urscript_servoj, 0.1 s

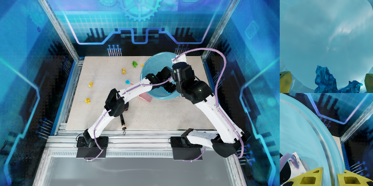R joints 36 66 83 -49 47 -4, 305 -230 405, 90 -23 -36, -6 -90 44, 8. L joints -54 138 130 -37 0 -1, 368 -217 160, 40 -57 -71, -82 -58 0, 76. Camera -171 -9 967, 50 1 -87, 0 -100 -1
servoj([0.6363, 1.1515, 1.4566, -0.8498, 0.8192, -0.0741]) # right
rq_move(232) # right
servoj([-0.9497, 2.4149, 2.2715, -0.6422, 0.0053, -0.0134]) # left
rq_move(46) # left

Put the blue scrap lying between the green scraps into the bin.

rq_move(255) # right
servoj([-0.9485, 2.3078, 2.1847, -0.6614, 0.0064, -0.0126]) # left
rq_move(44) # left
